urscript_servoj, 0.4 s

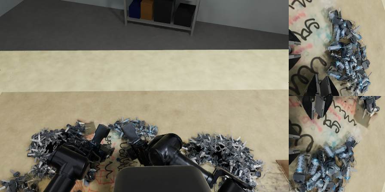R joints -34 -8 53 -82 -50 54 -26, 494 82 27, 53 37 -76, 57 -82 0, 19. L joints -11 28 -22 -103 16 59 -18, 493 169 19, 53 -38 -76, -58 -81 0, 17. Camera -10 26 967, 66 -2 -75, -2 -100 1
servoj([-0.5968, -0.1406, 0.9234, -1.4320, -0.8656, 0.9369, -0.4517]) # right
rq_move(209) # right
servoj([-0.1954, 0.4883, -0.3898, -1.7989, 0.2860, 1.0301, -0.3110]) # left
rq_move(214) # left

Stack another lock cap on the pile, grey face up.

servoj([-0.6117, -0.1725, 0.9287, -1.4822, -0.9377, 0.9570, -0.4969]) # right
rq_move(183) # right
servoj([-0.1952, 0.4904, -0.3874, -1.8075, 0.2883, 1.0458, -0.3123]) # left
rq_move(229) # left
